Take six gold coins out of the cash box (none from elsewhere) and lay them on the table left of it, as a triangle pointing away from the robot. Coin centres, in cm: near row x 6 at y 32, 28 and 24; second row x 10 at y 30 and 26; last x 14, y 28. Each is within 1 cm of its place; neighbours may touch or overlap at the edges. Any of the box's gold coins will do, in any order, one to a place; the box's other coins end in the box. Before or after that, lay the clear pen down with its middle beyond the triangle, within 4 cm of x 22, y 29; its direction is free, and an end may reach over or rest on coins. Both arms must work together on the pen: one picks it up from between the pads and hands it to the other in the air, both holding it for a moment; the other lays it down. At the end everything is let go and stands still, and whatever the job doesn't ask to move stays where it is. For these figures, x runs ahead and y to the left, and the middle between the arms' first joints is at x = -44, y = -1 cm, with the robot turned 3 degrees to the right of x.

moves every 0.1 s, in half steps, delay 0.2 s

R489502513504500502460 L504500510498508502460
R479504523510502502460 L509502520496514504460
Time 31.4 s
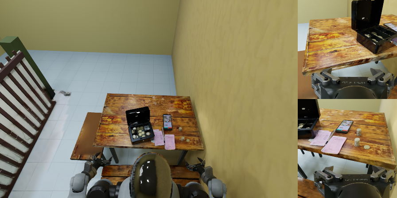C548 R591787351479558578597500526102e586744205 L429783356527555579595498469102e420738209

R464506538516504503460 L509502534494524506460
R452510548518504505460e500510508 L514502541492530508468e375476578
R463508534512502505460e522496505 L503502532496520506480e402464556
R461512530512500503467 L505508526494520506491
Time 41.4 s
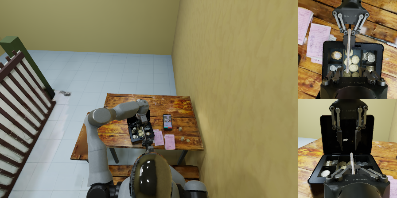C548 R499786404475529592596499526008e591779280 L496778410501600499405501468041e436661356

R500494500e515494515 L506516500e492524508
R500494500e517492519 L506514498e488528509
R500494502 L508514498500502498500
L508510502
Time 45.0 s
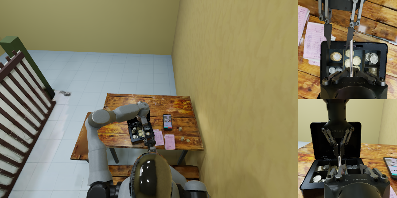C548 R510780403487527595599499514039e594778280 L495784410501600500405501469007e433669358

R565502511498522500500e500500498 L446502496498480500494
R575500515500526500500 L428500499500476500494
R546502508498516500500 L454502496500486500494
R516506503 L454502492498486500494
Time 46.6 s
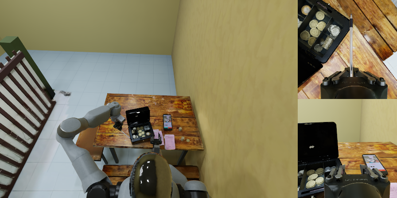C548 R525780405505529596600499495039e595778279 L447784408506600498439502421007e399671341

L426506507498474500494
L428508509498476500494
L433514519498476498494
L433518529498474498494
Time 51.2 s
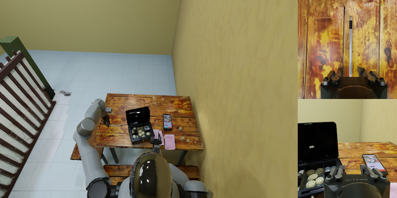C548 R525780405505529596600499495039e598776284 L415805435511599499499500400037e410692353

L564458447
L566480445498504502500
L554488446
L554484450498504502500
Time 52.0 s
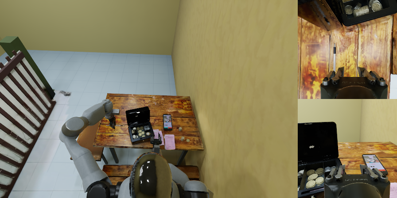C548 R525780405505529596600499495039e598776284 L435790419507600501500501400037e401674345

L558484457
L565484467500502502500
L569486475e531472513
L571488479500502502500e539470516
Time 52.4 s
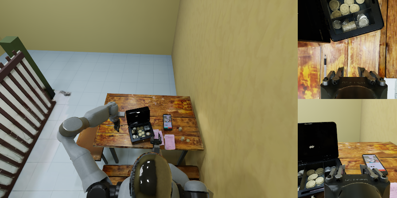C548 R525780405505529596600499495039e598776284 L446787410506600500500500400037e402670343

L562492491500502506500
L564498499
L568498505
L565500515500500502500e565484529
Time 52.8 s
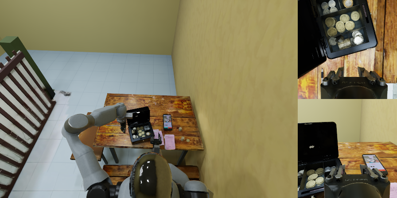C548 R525780405505529596600499495039e598776284 L461784407504600500499500400037e410665347

L565502523500500504500e582480532
L557500530502500506500
L555504530
L561508525
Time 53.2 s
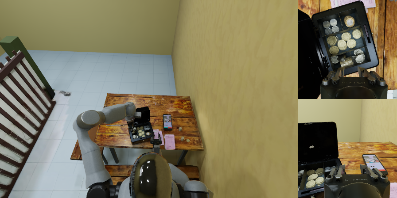C548 R525780405505529596600499495039e598776284 L475784410502600499499499400037e423664353

L557506524500500502500e573496519
L535502516e560488509
L511514516
L503528512
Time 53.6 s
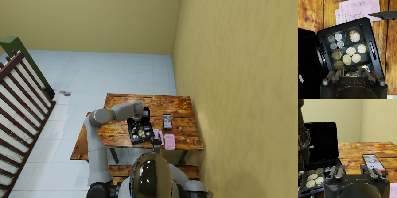C548 R525780405505529596600499495039e598776284 L488786414501600499499499400037e435665358

L506532504
L506526504e522506505
L504518506e522500503
L498514504
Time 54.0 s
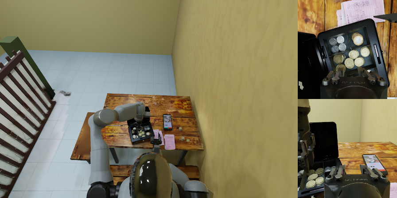C548 R525780405505529596600499495039e598776284 L490790415501600499499499400037e440667359

L498512504
L500516502
L502514502
L502514504
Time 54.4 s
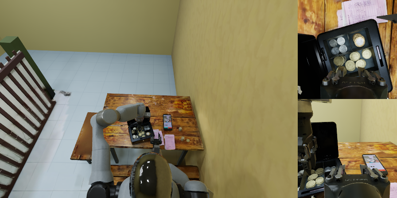C548 R525780405505529596600499495039e598776284 L491793416500600500499500400037e443667360

L500510502e516498501
L498504502e512494499
L494498504
L496498504
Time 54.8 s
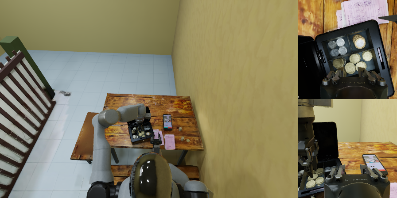C548 R525780405505529596600499495039e598776284 L492796416501600499499499400037e444669360

L496500502
L496500502
L496500502
L496500502
L496500502
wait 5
L500504500
L500510500
L498514500
L498512500
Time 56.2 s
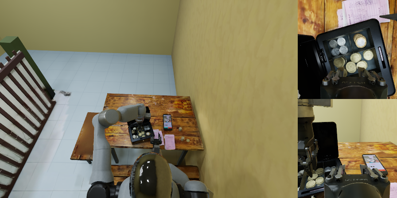C548 R525780405505529596600499495039e598776284 L491796416500600500499500400037e445668360

L500510500
L500510500
L500508498
L500506500
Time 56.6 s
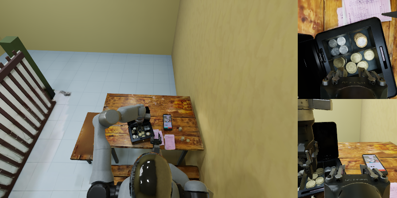C548 R525780405505529596600499495039e598776284 L491798416500600500499500400037e445669361

hold
Le510498500
Le510496500
hold
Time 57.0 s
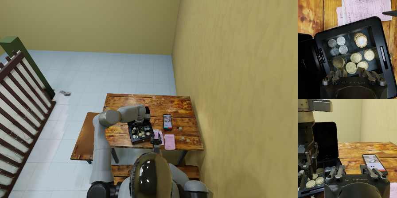C548 R525780405505529596600499495039e598776284 L491799416500600500499500400037e445670361

hold
hold
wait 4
L502500500500500502463
L502500500500500502463
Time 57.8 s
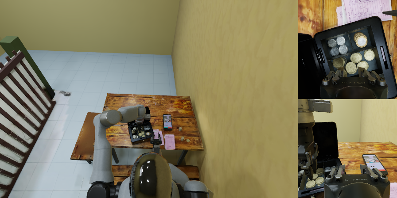C548 R525780405505529596600499495039e598776284 L491799416500600500499500400037e446669361

L500500498500500500472
L498500498500498500472
L498500498500498500472
hold
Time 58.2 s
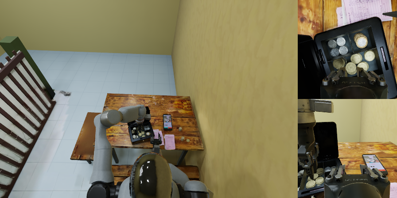C548 R525780405505529596600499495039e598776284 L491799416500600500499500400029e447669361

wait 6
L500476500
L500454500
L482432499
L464426490
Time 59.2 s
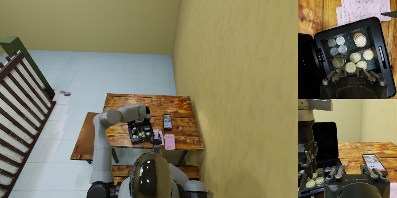C548 R525780405505529596600499495039e598776284 L491796416500600500500500400029e445667360

L441454485
L431488479
L425506473
L459502484
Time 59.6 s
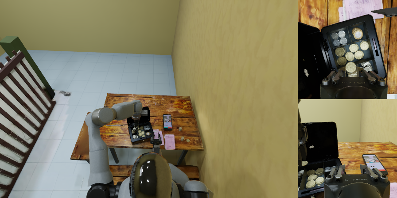C548 R525780405505529596600499495039e598776284 L482784415500600501500501400029e439658355

L459500486
L441500485e475478481
L423500483500498502490e469476477
L455502486
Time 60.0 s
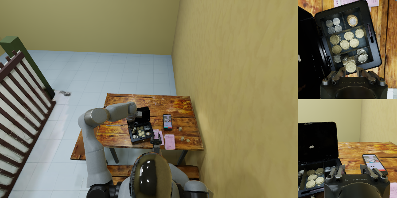C548 R525780405505529596600499495039e598776284 L472784411500600500500500400029e431656352

L458508492
L440512497
L422512497500498500490
L430518507e480506495
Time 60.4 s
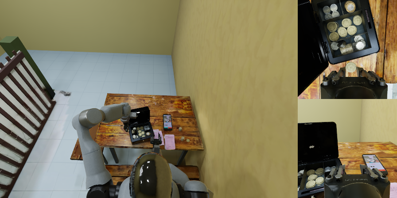C548 R525780405505529596600499495039e598776284 L461785409500600500500500400029e426653349

L435526517e488516503
L433530523500498502490
L437536527
L443540531
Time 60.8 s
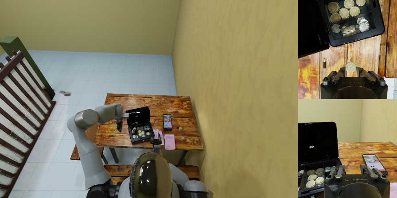C548 R525780405505529596600499495039e598776284 L447789411500600500501500400029e421655348

L449538530500498500490
L463524522
L477526513
L486532509
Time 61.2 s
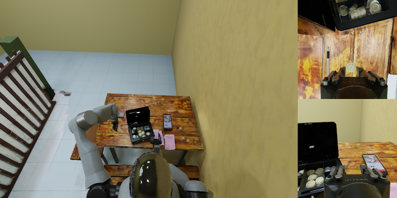C548 R525780405505529596600499495039e598776284 L437796416501600500502500400029e419662351

L488534505
L490524506
L492520506
L494516504
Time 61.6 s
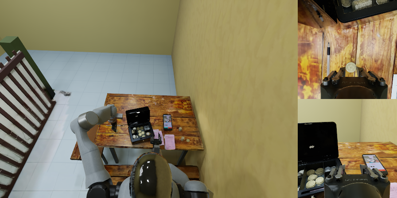C548 R525780405505529596600499495039e598776284 L434802418500600500503500400029e419667353

L496514504
L498512504
L498514504
L496514504
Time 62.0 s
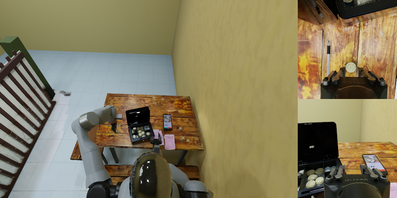C548 R525780405505529596600499495039e598776284 L433805418500600500503500400029e419669354

L496510502
L498504502
hold
hold
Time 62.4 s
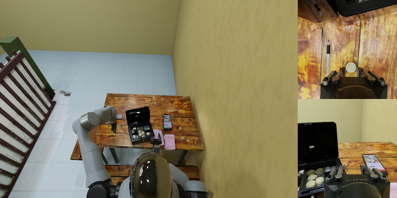C548 R525780405505529596600499495039e598776284 L433807419500600500503500400029e420671354

hold
L500502500500500502514
L500502500500500502506
hold
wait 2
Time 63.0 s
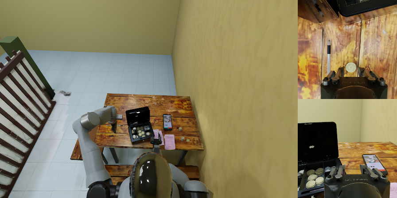C548 R525780405505529596600499495039e598776284 L433807419500600500503500400036e420671354

hold
L502476498
L502454496
L525430483500498500500
L546424460500494500500
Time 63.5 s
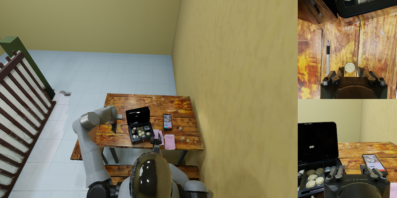C548 R525780405505529596600499495039e598776284 L434804419500600500502500400035e420668353

L562440453498494498500
L560460455
L556470457500496498500
L539478474
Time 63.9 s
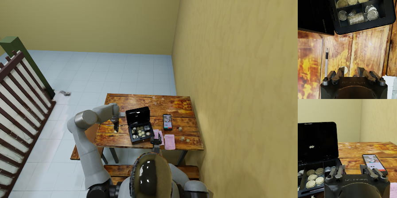C548 R525780405505529596600499495039e598776284 L442791412499600500507500400035e419658349

L545484482498498500500
L557484485
L575478487500498498500
L546486490
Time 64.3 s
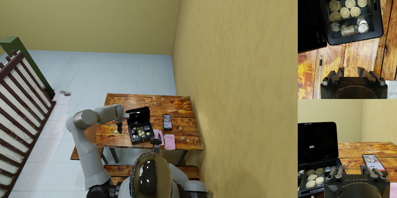C548 R525780405505529596600499495039e598776284 L451787407499600500509500400035e421653347

L546494500500496500500e544484508
L560496507500494500500e561486513
L569494513502496502500
L540496510
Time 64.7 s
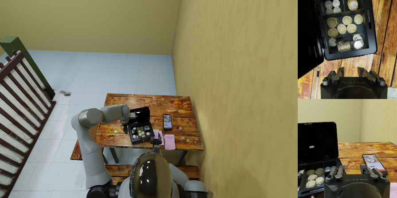C548 R525780405505529596600499495039e598776284 L464785406500600499512499401035e428651349

L546500508500498498500
L557500516500494500500
L575500517500494500500e563506515
L549498516e548500508
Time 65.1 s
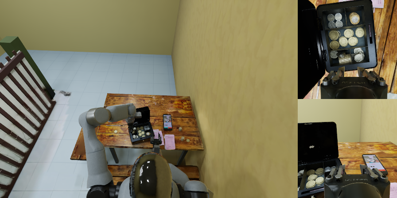C548 R525780405505529596600499495039e598776284 L474785408499600499515500401035e437651351

L539502516
L553508518500494500500
L569508513
L547502514502496498500
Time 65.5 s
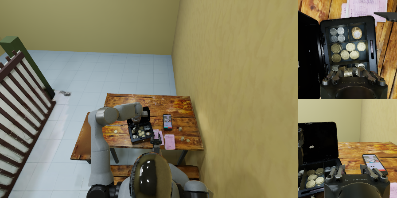C548 R525780405505529596600499495039e598776284 L486785410499600500518500402035e446653354

L522516509
L510528506
L510532500e520518509
L510524504e518514507
